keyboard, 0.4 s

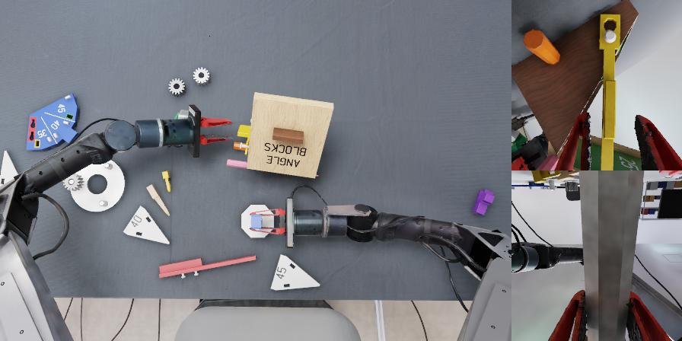R -9 879 -12, -100 0 1, -1 0 -100, 24. L -80 885 194, 90 42 15, 12 -55 83, 32. Camera 995, -1 99 11, 100 1 0

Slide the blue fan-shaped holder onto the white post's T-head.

R> f5 x24 L> x1
